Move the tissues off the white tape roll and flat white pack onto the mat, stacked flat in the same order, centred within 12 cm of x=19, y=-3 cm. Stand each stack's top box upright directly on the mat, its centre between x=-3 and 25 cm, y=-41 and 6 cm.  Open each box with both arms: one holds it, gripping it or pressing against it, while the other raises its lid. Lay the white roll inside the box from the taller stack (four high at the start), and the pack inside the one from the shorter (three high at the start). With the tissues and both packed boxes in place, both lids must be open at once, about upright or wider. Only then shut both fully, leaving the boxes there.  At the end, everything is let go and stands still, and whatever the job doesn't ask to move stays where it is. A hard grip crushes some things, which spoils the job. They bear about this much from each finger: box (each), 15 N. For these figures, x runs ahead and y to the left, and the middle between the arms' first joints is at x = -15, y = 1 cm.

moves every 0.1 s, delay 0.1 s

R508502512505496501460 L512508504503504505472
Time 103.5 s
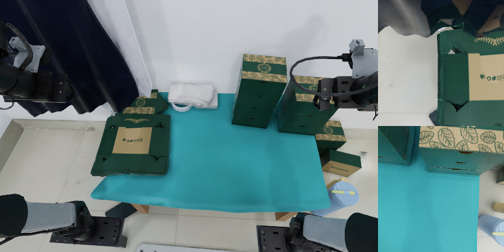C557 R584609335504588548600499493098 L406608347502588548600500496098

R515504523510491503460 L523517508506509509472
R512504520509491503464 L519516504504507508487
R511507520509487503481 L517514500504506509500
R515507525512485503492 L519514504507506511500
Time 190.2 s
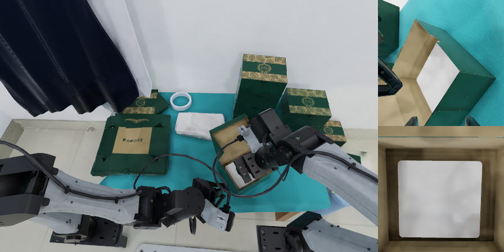C557 R540660317484595528588501547095 L519659297577549542485577437030

hold
hold
R509494509504501501460 L497495513502500501540
R518488518509501503460 L494490527505501502540
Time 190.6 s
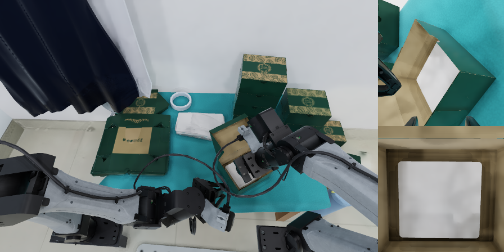C557 R540659318484595528588501547084 L519659297577549542485577438041

R523483526512499504460 L491485537507502502540
R522481529514496504460 L491478539509504501527
R519483527513494504460 L492475534510506501514
R517481527514493504476 L492474532511507501500
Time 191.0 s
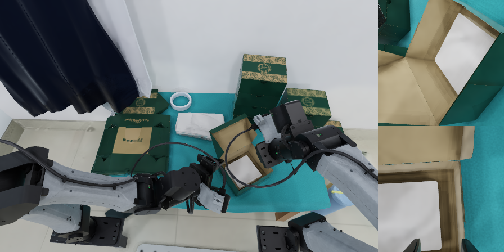C557 R549654326483590541591498541015 L516658310574549546484580442094

R516480528515492505495 L493473532511508501500
R514479529515492505500 L494470533512508501500
R513479528514492505500 L495466533513509500500
R512479529514491506500 L497461534514509499500
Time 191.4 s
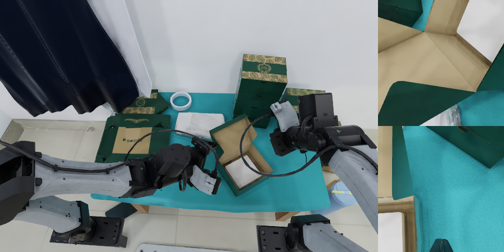C557 R558647336480581555591495541000 L511655322573549548477584450095

R512481529513492507500 L498458533514510498500
R510483529513491507500 L499457533515511497500
R509483530513491508500 L499457533515511497500
R509483530513492509500 L499458532515512497500
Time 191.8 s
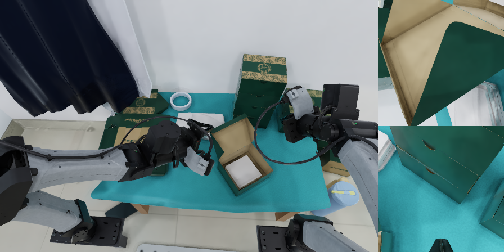C557 R565640346474570566591494541000 L508649335575544550474588461095

R510483530513492510500 L502459533515513495500
R511483530513492510500 L505462533515514494500
R511483530512492510500 L507468532514514495500
R511484529511492511500 L511474532512514494500
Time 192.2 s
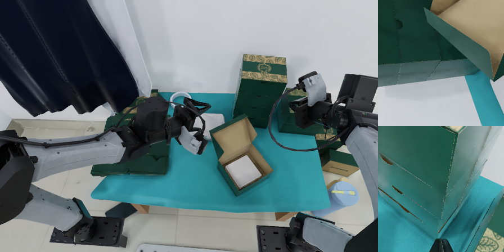C557 R571634357468557575590495543000 L506639348580534549475594476095

R512485530511493511500 L515475534511514491500
R512486529511493511500 L516477534510514490500
R510490524509494511500 L518483532508513491500
R508493519506495510500 L518486528506511491500
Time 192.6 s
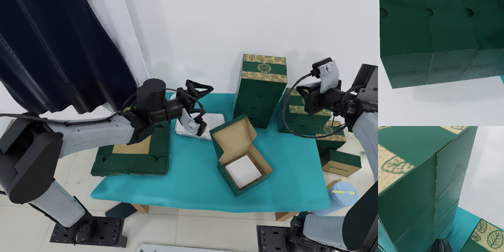C557 R578629367461544581589496545000 L510634361587522544481598489095

R505495515504495509500 L517487524505510492500
R504496513504496508500 L514489520503508493500
R502498508503497506500 L509489513502506495500
R500501504500497505500 L508490511501504495500
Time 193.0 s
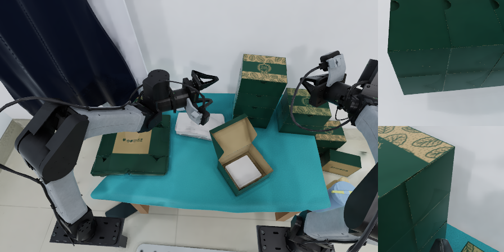C557 R580626372456536583588498547000 L515633369592514538487599495095

R499502502500498503500 L507489512501504495500
R500503502500498503500 L507491514501503495500
R500505501499498503500 L505492513500502496500
R500505501 L505493512500502496500
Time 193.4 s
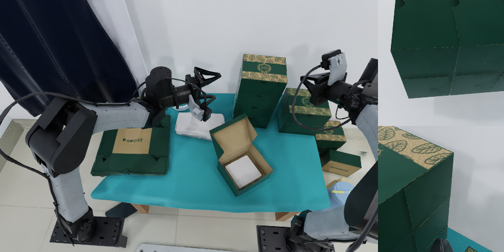C557 R580625373455535582588499548000 L517632372593510536490599497095

R500504501 L505491511500502496500
L505492512500502496500
L504492511500502497500
L502492508500501497500
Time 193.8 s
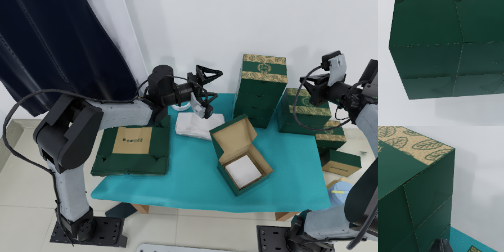C557 R580626373453534581587502549000 L518632374594508534492600498095

L501492506
L500493505
L500494505
L500494505
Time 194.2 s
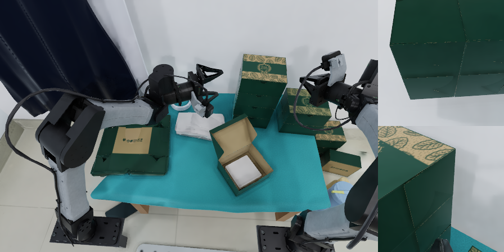C557 R580626373453534581587502550000 L519632375594507534493600498095

L500495504
L500496503
L500498501
hold
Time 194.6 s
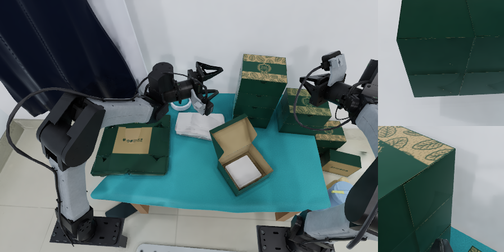C557 R580626373453534581587502550000 L519631376594506534495600498095

hold
hold
R494501505
R487503510
R482505513
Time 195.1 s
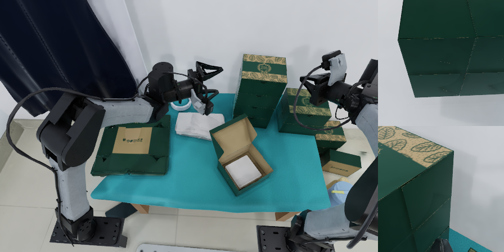C557 R580626374453533582587501549000 L519631376594505533495600498095

R477508513
R478509511497502500500
R480510509497503500500
R480510506497503500500
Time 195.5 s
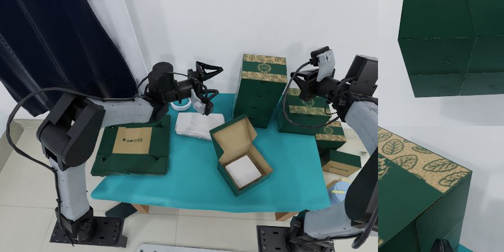C557 R574626378452532582586500551000 L519631376594505533495600498095

R480513504496503501500
R486515501496502501500
R487517499495502501500
R487519498495502501500
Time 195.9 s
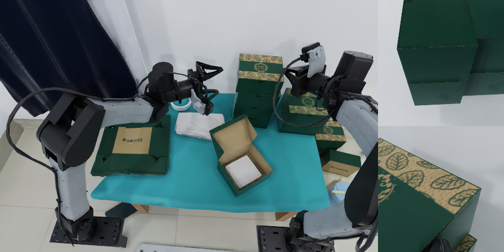C557 R569624381453531583587498550000 L519631376594505533495600498095

R484520498495501501500
R488520496494501501500
R489520496494501501500
R489520496494501500500
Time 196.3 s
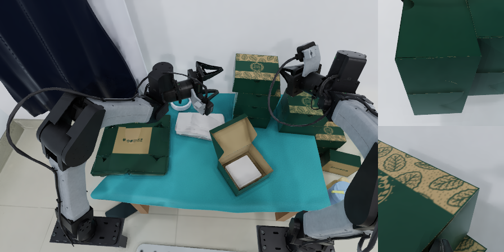C557 R566624382453531583587499549000 L519631376594505533495600498095

R487520496495501500500
R487520496495501500500
R489520496495501501500
R492519495495501501500
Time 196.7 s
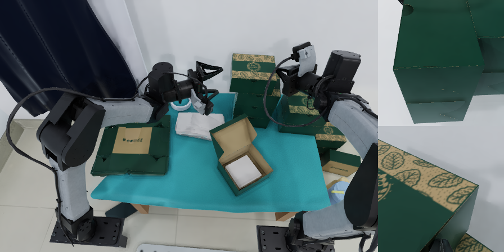C557 R563625382454531583587499549000 L519631376594505533495600498095

R494519495495501500500
R495519495494501500500
R495518495495501500500
R495518494495500500500
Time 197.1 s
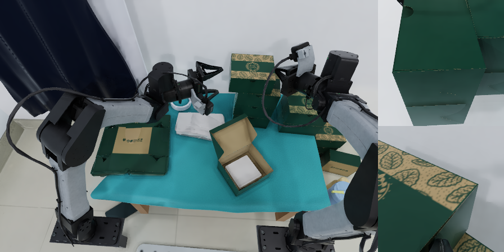C557 R563625382454531583587499549000 L519631376594505533495600498095

R495518494495500500500
R496514495496500500500
R498509497
R499505498
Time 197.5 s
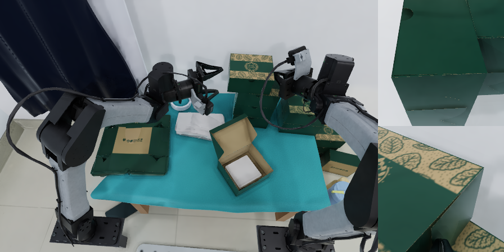C557 R561628381454533582587500549000 L519631376594505533495600498095

R500503499
R500502499
hold
hold
